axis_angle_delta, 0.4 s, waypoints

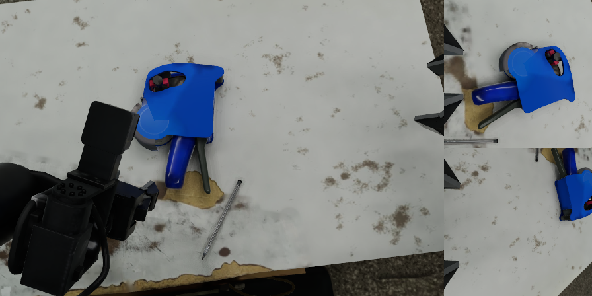R 352 -298 141, 23 49 -84, 90 -44 -2, 78. L 279 135 122, 37 -17 -91, -43 -90 -1, 45. Camera 156 22 758, 24 -3 -97, -13 -99 0

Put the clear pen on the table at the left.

right position: 0.0 1.3 0.0; rotation: -0.42 0.08 0.90 28.6; gripper: 7.8
left position: -4.0 -10.1 -1.3; rotation: 0.47 0.83 -0.30 19.1; gripper: 4.4
